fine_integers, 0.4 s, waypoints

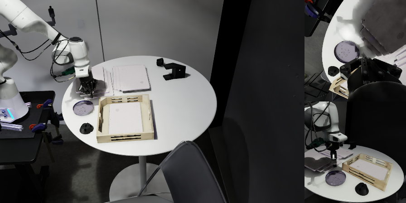R 481 -23 49, 9 -7 -99, 61 79 0, 2. Camera 828 -1202 1006, 0 76 -65, 100 0 0
48144,-2350,4864,9716,28730,-524,205

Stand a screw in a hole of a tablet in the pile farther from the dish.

55852,2911,6597,13910,24118,-2866,135
